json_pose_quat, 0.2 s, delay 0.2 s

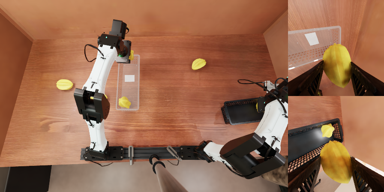R 196 -559 191, 0 -61 -80, -20 -78 59, 66. L 498 122 182, 37 -17 -91, 92 -8 39, 61. Camera 30 25 896, 31 1 -95, -1 -100 -2
{"right": {"position": [0.196, -0.559, 0.191], "rotation": [0.318, 0.943, -0.094, 0.034], "gripper": 0.066}, "left": {"position": [0.498, 0.122, 0.182], "rotation": [0.192, 0.728, 0.652, 0.086], "gripper": 0.061}}

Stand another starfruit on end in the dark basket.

{"right": {"position": [0.199, -0.555, 0.187], "rotation": [0.313, 0.947, -0.065, 0.040], "gripper": 0.059}, "left": {"position": [0.490, 0.114, 0.185], "rotation": [0.206, 0.720, 0.659, 0.069], "gripper": 0.054}}
